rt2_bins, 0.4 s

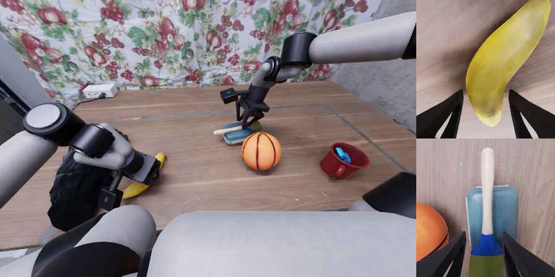R 464 -58 88, -8 25 -97, 97 25 -2, 42. L 297 240 26, 26 -9 -96, 35 94 1, 54. Base. Camera 64 61 416, 70 0 -72, 0 -100 0

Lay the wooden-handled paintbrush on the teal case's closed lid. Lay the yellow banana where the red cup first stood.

0 129 126 163 129 127 128 134 127 126 136 126 128 127 87 128 128 128
